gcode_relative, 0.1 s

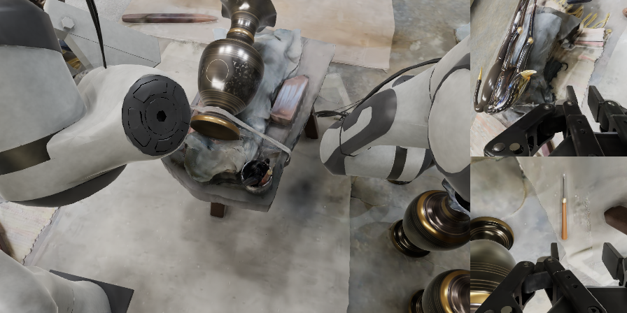R 551 -255 178, 37 -1 -93, 39 91 14, 51. L 311 292 480, 44 69 -57, 36 -72 -59, 19. Camera 3 -46 899, 51 11 -86, 22 -98 0

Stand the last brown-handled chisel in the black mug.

T1 G91 G1 X3.1 Y0.9 Z-10.5 A-1.2 B-0.8 C0.6 S50.4
T2 G91 G1 X2.0 Y6.7 Z0.9 A-1.4 B0.4 C-0.5 S19.5
